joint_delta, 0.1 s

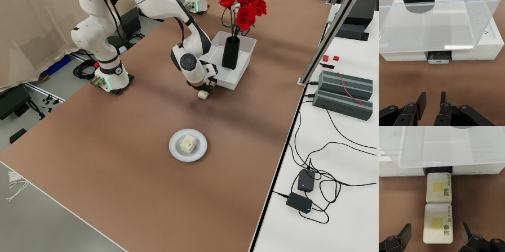R joints 1 21 8 -131 52 145 -127, 501 -382 53, -1 51 -86, 100 2 -1, 79. L joints 24 47 -56 -127 -18 173 92, 491 142 73, 1 -65 -76, -100 -2 1, 28. Camera 855 -1141 872, -30 50 -81, 87 49 -2

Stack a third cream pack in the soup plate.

R501522508509511514488501 L500500500500500500500501
